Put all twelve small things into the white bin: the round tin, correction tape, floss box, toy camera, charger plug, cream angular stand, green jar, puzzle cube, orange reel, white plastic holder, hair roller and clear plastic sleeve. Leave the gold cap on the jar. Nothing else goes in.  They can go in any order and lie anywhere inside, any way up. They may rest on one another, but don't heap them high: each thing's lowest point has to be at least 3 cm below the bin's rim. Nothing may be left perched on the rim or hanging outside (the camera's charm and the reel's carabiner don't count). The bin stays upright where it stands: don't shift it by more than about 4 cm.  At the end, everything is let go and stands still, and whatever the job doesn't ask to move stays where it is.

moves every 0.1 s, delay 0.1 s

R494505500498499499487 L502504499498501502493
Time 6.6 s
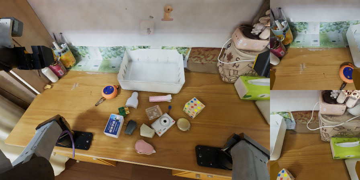C554 R592560307515554583598500482093 L417559335514554583599499484093

R487509500495499499487 L505508498496502504493
R476518500491498498492 L509515496493504507500
R471522499489499497500 L511520493490505510500
R481520497490504497500 L506520493491503509500
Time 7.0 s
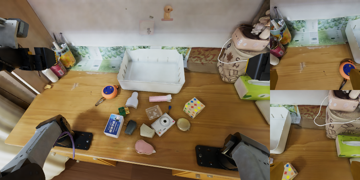C554 R587563308510558581599498489081 L419560334515556581598503480087

R489520497490510497500 L504521492490501509500
R491523497489513496500 L503523491489501510500
R483528497486510496500 L507526491488503511500
R494524498488512496500 L502520492490501508500
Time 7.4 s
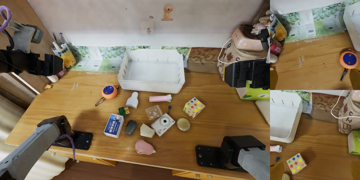C554 R572570308502567574600495502081 L424566333516565574595511470087

R496525498488513496500 L500521494490499508500
R492525496488511495500 L501522495489500509500
R478528494486505496500 L507527495487504510500
R486523495489505496500 L503523496488501508500
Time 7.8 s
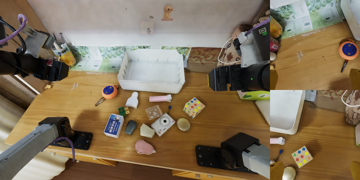C554 R567576309505575566600493500081 L426570331514571569592517464087

R487523496489505496500 L501523496488500508500
R484523496489504496500 L502522496488502509500
R475527495487500496500 L506526495487505510500
R483523496489501495500 L503522495489503508500
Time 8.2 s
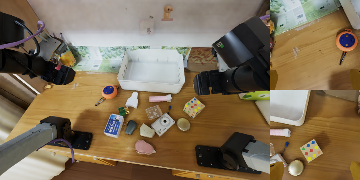C554 R557584309505584555600492503081 L430576331513579559587520454087

R482522496489501496500 L503522494489503508500
R478523496489499498500 L504521493489504508500
R470526495487497499500 L508525492487506509500
R476520496489498500500 L505521493489504508500
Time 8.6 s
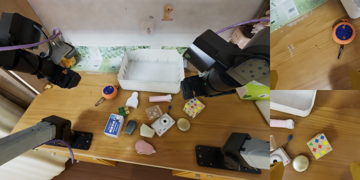C554 R550590309508589545599488506081 L433581330512584553582521448087

R471517497489497501500 L504522492489504508500
R466515498489496502500 L504522490489505508500
R458516498487495503500 L507525489487507509500
R455518500486494504500 L508527488485509509500
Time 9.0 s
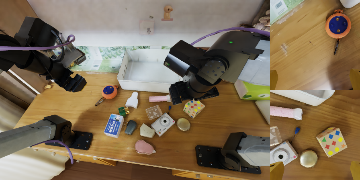C554 R541599308509595531598486513081 L437587329510590542575521438087

R456518499486495505500 L508527488485509509500
R457519498487494504500 L507526487485510509500
R457522497487493504500 L509526484484513509500
R459522497487493504500 L510526483483514508500
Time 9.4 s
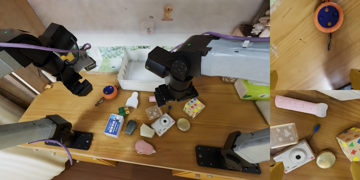C554 R529607309506598517598490520081 L441595328506595529567518428087

R466518498489495504500 L508523483485513507500
R471514497491495504500 L507522482485512506500
R475510496492494503500 L507520482486512504500
R478509496493494503500 L506520483486511504500
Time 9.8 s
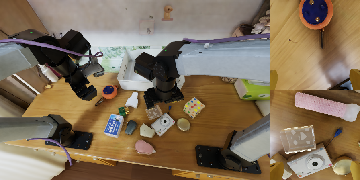C554 R520614309503600507597496523081 L445601326502598518558513419087

R483507497494495502500 L504515485489508503500
R487505496495496501500 L503513486490508502500
R489503497496496500500 L503512486491507501500
R489502497496496500500 L502513486491507502500
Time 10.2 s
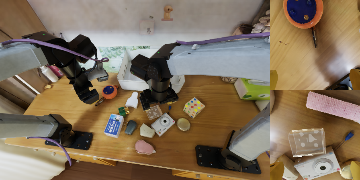C554 R516617309501600503597498525081 L446605323500600510552509415087

R490503496496496500500 L502512486491507502500
R492502496497496500500 L502510488492506501500
R494501496497497500500 L502510488492505501500
R495500496498497500500 L502510488492505501500
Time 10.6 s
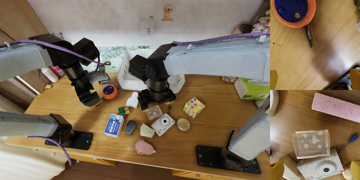C554 R515617309500600502596499526081 L447608322499600505548505412087

R496500496498497499500 L502509489493505501500
R496500496498497499500 L501507490494504500500
R496500496498497499500 L500505491495503500500
R496500496498497499500 L500504491495503500500
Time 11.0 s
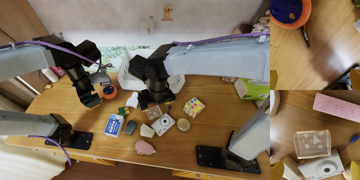C554 R514617309500600502596500527081 L447609321499600503546503411087

R496500497498497499500 L500504492496502500500
R496500497498497499500 L500504492496502500500
R496500497498497499500 L500503492496502501500
R497500497498497499500 L500503492496502501500
R496500497498497499500 L499503492496502501500
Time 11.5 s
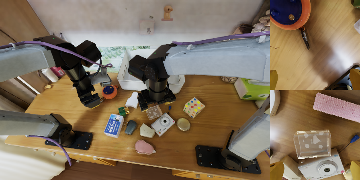C554 R514617309500600502596500527081 L448609321499600503545503411087

R498500496498498499500 L499503492496502501500
R499500496498498499500 L499503492496502501500
R499500496 L499503492496501501500
R499500496 L499503492496501501500
R499500496 L499503492496501501500
R499500496 L499503492496501500500
R499500496 L499503492496501501500
R500500496 L498503493496501501500
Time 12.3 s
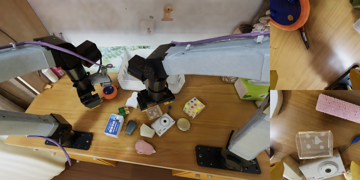C554 R513617309500600502596500528081 L448609321499600503545503411087

R501500497 L498502493496501501500
R502500497 L498502494496501500500
R503500498 L498502493496501501500
R503500497 L498502493496501501500
R503500497 L498502493496501501500
R503500497 L498502494496501501500
R503500497 L498502494496501501500
R503500498 L498502494496501501500
R503500498 L498502494496501501500
R503506497 L498502494496501501500
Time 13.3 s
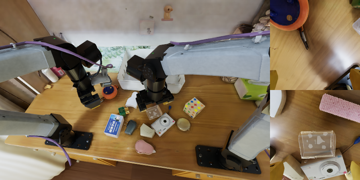C554 R512617309499600501596500529080 L448609320499600503545503411087

R504512496498498499500 L498502494497501501500
R504522496498498499500 L498501494
R504529496499498499500 L497501495
R503527497 L497501495
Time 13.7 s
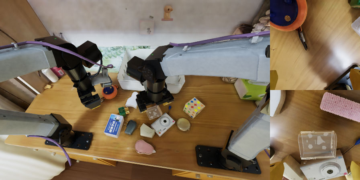C554 R512618309499600500595500530080 L448610320499600501544502410087

R501524499 L497501495
R499520501 L497501495
R500521501 L497501495
R501518500 L497501495
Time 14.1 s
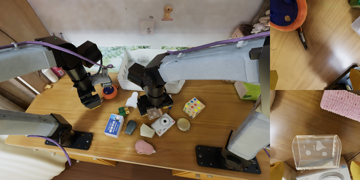C554 R513625308500600500595500531080 L448610320499600501544501410087

R501516500 L497501495
R502514500 L498500496
R502515499 L499500497
R503515498
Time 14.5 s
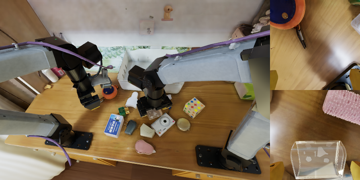C554 R513628309500600500595500531080 L447610319499600500544501410087

R503515498
R503514498
R503512498
R504510498
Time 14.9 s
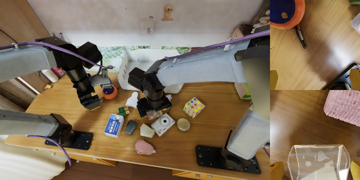C554 R513631309500600500595500531080 L448610319498600500544501410087

R504509498
R504508498
R504508498
R504508498
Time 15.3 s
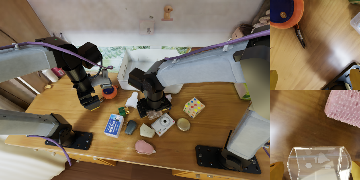C554 R512631309499600500595500531080 L447610319498600500544500410087

R505508498
R505507498
R505507498
R505507497
R505507497
R505507498
R505507498
R505507497
R505507497
R505507498
R505507498
R505507498
R505507498
R505507497
R504506498
R502503500
hold
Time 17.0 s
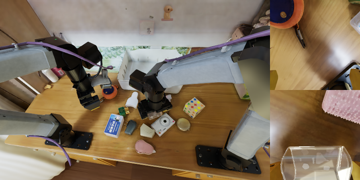C554 R513632308500600500595500531080 L447610319498600500544500410087

hold
R501502500
R501502500500500500460
R501502500500500500460
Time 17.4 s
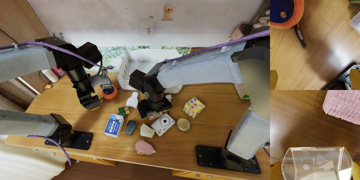C554 R513633308500600500595500531080 L447610319498600500544500410087

R501501500500500500460
R501501500500500499460
R501501500500500499460
R501501500500500499460
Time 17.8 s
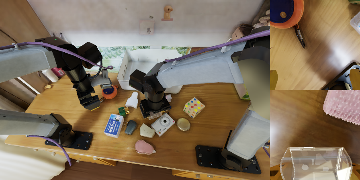C554 R513633308500600500595500532059 L447610319498600500544500410087

R501494500
R501487500
R501472501
R502458502
R501460502
R506456507500503501490
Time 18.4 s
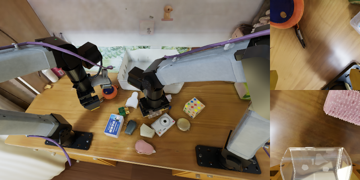C554 R512628309501600499595500532059 L447610319498600500544500410087

R511453512500506500490
R513447518500508500490
R515445524501510501490 L503499499500502500500
R518447523500510500490 L506499498500504500500
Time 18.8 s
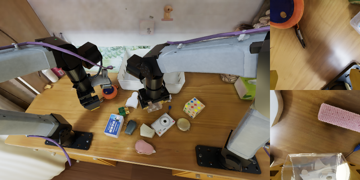C554 R512618314500600500596500528059 L447610319498600500543500410087

R520450522499510499490 L509499497500505500500
R517463512498507498490 L507499499500504500500
R519474516497509497490 L511499496500506500500
R521484522496511496490 L515498493500509500500
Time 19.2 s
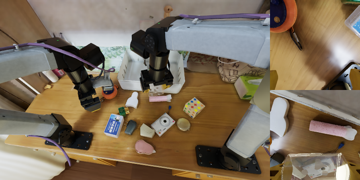C554 R515605322497600503598502519059 L449610317498600500538500408087

R522485532497513497490 L519498491500512500500
R522488538498515498490 L521498490500513500500
R522491537498515498490 L523498490500514500500
R521495537497516498490 L526498490500515499500
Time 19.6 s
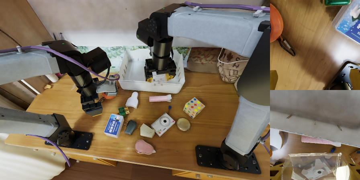C554 R519602334498600502600501506059 L454610312498600499524500403087

R517497524497512498490 L521497496501509499500
R515506520497512498490 L524497496501510498500
R515514519498512499490 L528497495501513497500
R514518523498513499490 L531498494501515497500
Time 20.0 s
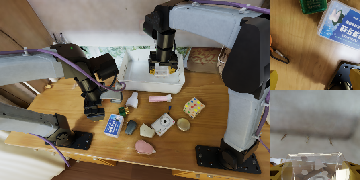C554 R524604343500600500600500496059 L459611307496600498510499401087

R511527521500511500490 L535499493502517497500
R507534519502509501490 L538501492502518496500
R502533513503506501490 L537501494502517495500
R501537511502505501490 L541503492502519495500
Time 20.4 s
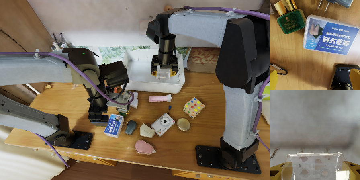C554 R527613347501600497599498489059 L465612302494600498492498400087

R501537511503505501490 L543504491502520495500
R501529510503505501490 L539503494502517494500
R502523509503505501490 L535503495502515494500
R501518510503505502490 L533502497501514494500
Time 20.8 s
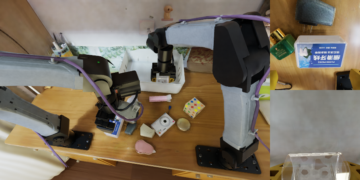C554 R527624347501600497599498488059 L473614297494600499474497404086

R502517508502505501490 L533503496501514495500
R503514506501505501490 L529502498501511495500
R504512505501504500490 L526502499501509495500
R504509505501504500490 L525501499501508495500
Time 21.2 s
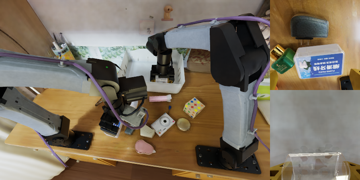C554 R526628348500600499599499488059 L477616294494600499462497407086

R505508504501504500490 L526501499501508495500
R505508504500504500490 L525501499501508495500
R505508503500504500490 L523501500501506495500
R505506503500504500490 L522501500501506496500
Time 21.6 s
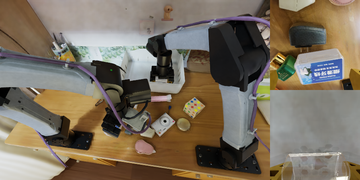C554 R526630348500600500599500488059 L480616293495600500456497410086

R505505503500504500490 L523501499501506496500
R505504502499504500490 L522501500501505496500
R505503502499504500490 L519500502501504496500
R506503502499504499490 L517499503501503496500
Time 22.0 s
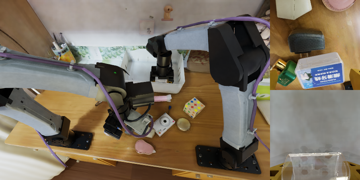C554 R526630349500600500599500488059 L481617291494600500453497412086

R506503502500504499490 L517499504501502496500
R506503502500504500490 L517499504501502496500
R506502502500504500490 L516499503501502496500
R505502502500504500490 L516499503501502496500
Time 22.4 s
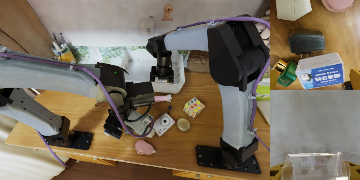C554 R526630349500600500599500488059 L482617291495600500452497412086

R505501503500504500490 L516499504501501496500
R505501503500504500490 L516499504501501496500
R505501503500504500490 L516499503501501496500
R505501503500504500490 L516499503501501496500
R505501503500504500490 L516499503501501496500
R505501502500504500490 L516499503501501496500
R503501502500503500490 L516499504501501496500
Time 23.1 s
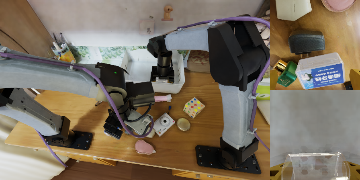C554 R527631349500600500599500486058 L482617291495600500452498412086

L513500503501501496500
L508500502
L505500502
L504500502
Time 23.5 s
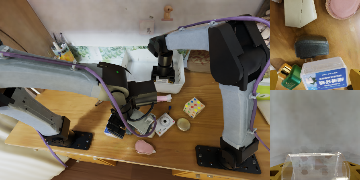C554 R528631349500600500599500485058 L485617292497600500452499412086

L504500502
L504500502
L504500502
L503500502
L503500501
L502500501
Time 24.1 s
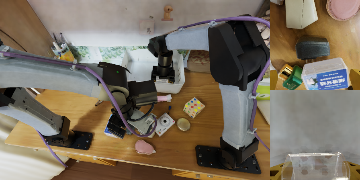C554 R528631349500600500599500484058 L485617292498600500451499413086

hold
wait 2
R500500499500500500514 L501505500500498500500
R500500499500500500513 L501510500500496500500
R500500499500500500512 L501519499500494500500
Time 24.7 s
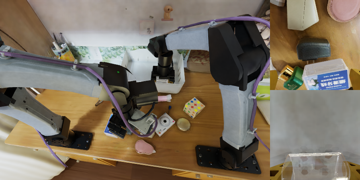C554 R527631349500600500599500484064 L486617292499600501451500413086

L500528498500492501500
R500492499 L496534497500493502500
R500484500 L494534497500495502500
R500469499 L495528498500496501500
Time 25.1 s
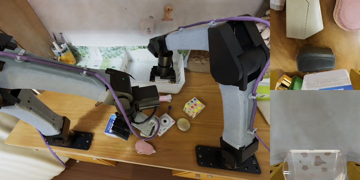C554 R528631349500600500599500484070 L487624292499600500454500411086

R501454499500499500500 L497522499500496500500
R501450499 L497518500500497500500
R506446493501494500500 L494515499500497501500
R512443486501490499500 L492513499500497502500
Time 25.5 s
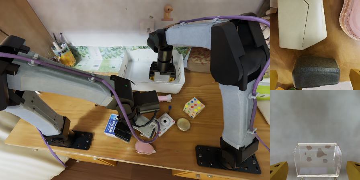C554 R527624351500600500599500484070 L488629292500600501455501411086

R515437483502487499500 L491512499500497503500
R519436482504481500500 L491511499500498503500
R523440479505476501500 L490510499500498503500
R528454475505472499500 L489508498500498503500
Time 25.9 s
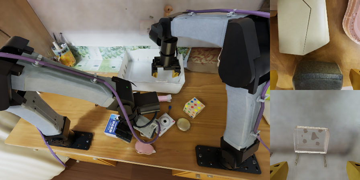C554 R530613347500600500600500495070 L489630292501600501455501411086

R530468471504470498500 L489508498500498503500
R531480470504469496500 L489507498500498503500
R530485473505468496500 L489507499500498503500
R528486478507468497500 L489507499500498504500
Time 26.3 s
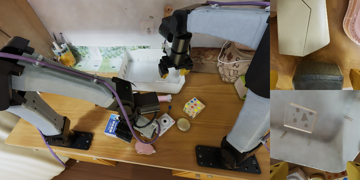C554 R536606340499600502599501516070 L489631292501600501455501411086

R526485484509468498500 L489507499500498504500
R522487488510470499500 L488507499500498504500
R519490491510472499500 L489507499500498503500
R513491496509479499500 L489506499500498503500
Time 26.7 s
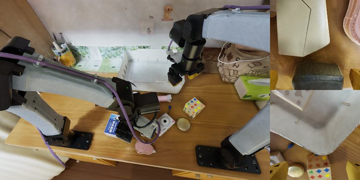C554 R545607331500600502590499544070 L489631292501600501455501411086

R510493500509483499500 L489506499500498503500
R507495502509486499500 L488506499500498503500
R507496501508488499500 L488506498500498503500
R507494501508490500500 L488506498500498503500
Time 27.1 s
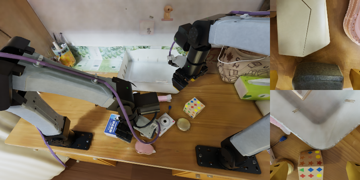C554 R548609329500600504582498557070 L489631292501600501455501411086

R505491503508492500500 L489506499500498503500
R504492504508493500500 L489506499500498503500
R504493504508494500500 L490506499500498503500
R504495503507494500500 L489506499500498503500
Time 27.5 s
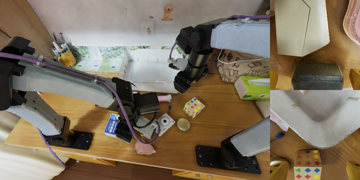C554 R549611328500600504579497561070 L489631292501600501455501411086

R504493503507495500500 L489506499500498503500
R503490504507496500500 L489506499500498503500
R502488505507497500500 L489506499500498503500
R502487505507497500500 L489506499500498503500
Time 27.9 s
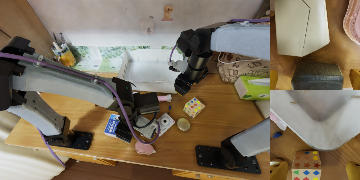C554 R550613327500600504578497563070 L489631292501600501455501411086

R502487505507497500500 L491504499500498503500
R502487504507497500500 L495502499
R502487504506497500500 L498500500
R502487503506497500500 L498500500
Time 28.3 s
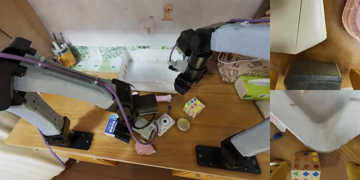C554 R550613328500600505578497563070 L487632291499600500456500410086

R502487503506497500500 L498500500
R502487504506498500500 L498500500
R502487504506498500500 L498500500
R502487504506498500500 L498500500
R502487504506498500500 L498500500
R502487504506497500500
R502488503506498500500 L498500500
R501491503504498500500 L498500500
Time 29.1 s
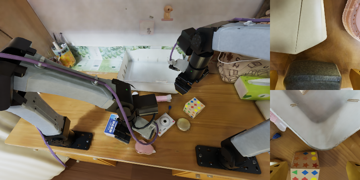C554 R550611328500600507577496563070 L487632291499600500457500410086

R501495502503499500500
R501497502
R501497502
R501497501
R501497501
R501497501
R501497501
R501497501
